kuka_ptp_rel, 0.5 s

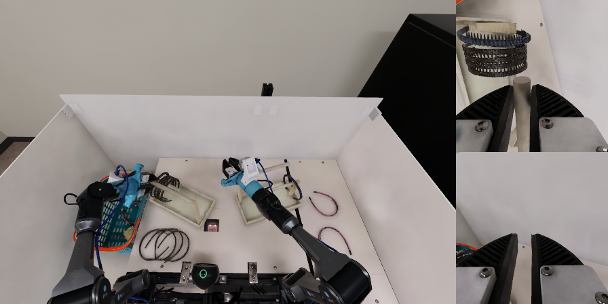R joints 31 77 -53 -7 -10 18, 390 -41 311, 83 53 -17, 50 -84 -19, 14. L joints 17 71 -63 -35 57 -34, 334 274 242, 63 -31 -72, 64 -31 70, 17. Camera -61 -38 923, 64 0 -77, 1 -100 1

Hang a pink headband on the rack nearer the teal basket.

R: PTP_REL {A1 -4.99, A2 -7.31, A3 1.67, A4 4.33, A5 9.55, A6 6.45}
R: GRIP(14.9)
L: GRIP(0.0)
